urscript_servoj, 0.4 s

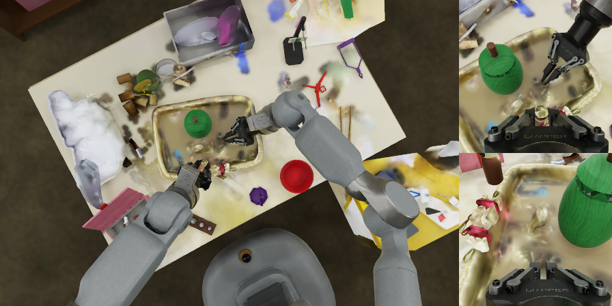R joints -22 59 -20 52 6 -7 -66, 581 -150 29, 12 63 -76, 98 -19 0, 8. L joints -29 -67 92 -88 -111 34 -11, 538 -64 160, 27 -39 -88, -80 -59 2, 18. Camera 469 -108 1263, 5 -3 -100, -47 -88 0
servoj([-0.3773, 1.0332, -0.3544, 0.9128, 0.1038, -0.1214, -1.1498]) # right
rq_move(234) # right
servoj([-0.5134, -1.1755, 1.6018, -1.5420, -1.9286, 0.5857, -0.1837]) # left
rq_move(209) # left

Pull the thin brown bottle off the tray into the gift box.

servoj([-0.3721, 1.0272, -0.3512, 0.9298, 0.1056, -0.1282, -1.1535]) # right
servoj([-0.6739, -1.1281, 1.7694, -1.5670, -1.7298, 0.6123, 0.1223]) # left
rq_move(255) # left
